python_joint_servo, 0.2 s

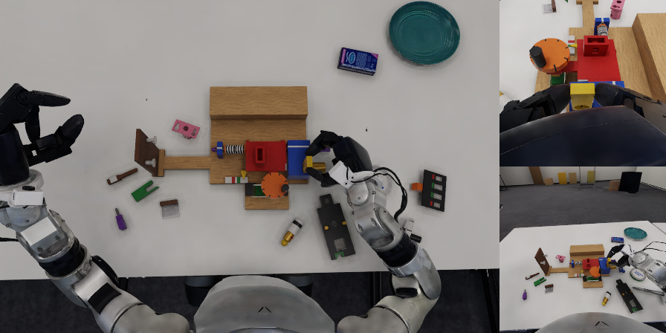R joints -23 -50 31 -24 17 60 3, 323 -97 106, 1 79 -61, 100 0 1, 23, tips -19 65 119, -20 103 119, -53 46 56. L joints -19 50 30 -3 -11 10 -17, 318 262 388, 59 -79 -15, 47 19 86, 22, tips 7 68 123, 12 106 121, 51 52 62. Camera 147 23 832, 22 1 -98, 3 -100 0
right.servo_j([-0.406, -0.872, 0.543, -0.412, 0.302, 1.044, 0.054])
right.gripper.move(0.023)
right.move_thumb(-0.019, 0.065, 0.119)
right.move_index(-0.020, 0.103, 0.119)
right.move_middle(-0.053, 0.046, 0.056)
left.servo_j([-0.329, 0.877, 0.515, -0.055, -0.192, 0.167, -0.291])
left.gripper.move(0.022)
left.move_thumb(0.007, 0.068, 0.123)
left.move_index(0.012, 0.106, 0.121)
left.move_middle(0.051, 0.052, 0.062)

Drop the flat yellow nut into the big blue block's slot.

right.servo_j([-0.395, -0.869, 0.550, -0.402, 0.296, 1.024, 0.048])
right.gripper.move(0.006)
left.gripper.move(0.028)
left.move_index(0.012, 0.105, 0.121)
